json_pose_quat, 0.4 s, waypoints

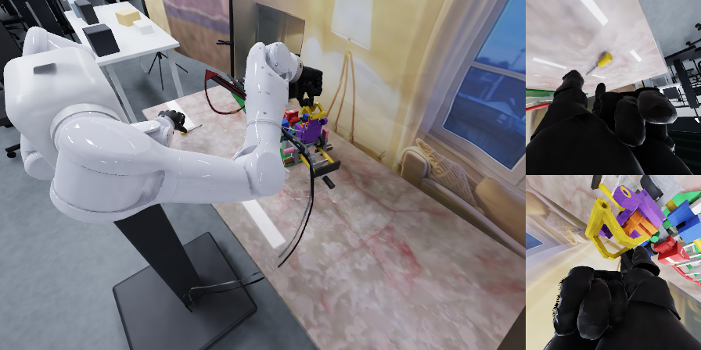R 596 -37 305, 4 11 -99, -97 24 -2, 9, tips -7 -140 175, -8 -162 177, -18 -134 104, -4 -136 98, 14 -135 95. L 286 395 75, 67 0 -74, 18 97 16, 30, tips 8 133 195, 9 174 183, 1 131 108, 14 131 99, 30 132 94. Camera 39 -550 773, 39 54 -75, 81 -59 0
{"right": {"position": [0.596, -0.037, 0.305], "rotation": [0.049, -0.615, 0.787, 0.029], "gripper": 0.009, "thumb": [-0.007, -0.140, 0.175], "index": [-0.008, -0.162, 0.177], "middle": [-0.018, -0.134, 0.104], "ring": [-0.004, -0.136, 0.098], "little": [0.014, -0.135, 0.095]}, "left": {"position": [0.286, 0.395, 0.075], "rotation": [0.354, 0.116, 0.927, 0.044], "gripper": 0.030, "thumb": [0.008, 0.133, 0.195], "index": [0.009, 0.174, 0.183], "middle": [0.001, 0.131, 0.108], "ring": [0.014, 0.131, 0.099], "little": [0.030, 0.132, 0.094]}}

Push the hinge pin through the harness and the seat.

{"right": {"rotation": [0.049, -0.615, 0.787, 0.028], "gripper": 0.000, "thumb": [-0.008, -0.140, 0.175], "index": [-0.008, -0.163, 0.177]}, "left": {"position": [0.253, 0.440, 0.052], "rotation": [0.357, 0.006, 0.934, 0.001], "gripper": 0.032, "thumb": [0.009, 0.134, 0.195], "index": [0.010, 0.173, 0.183]}}
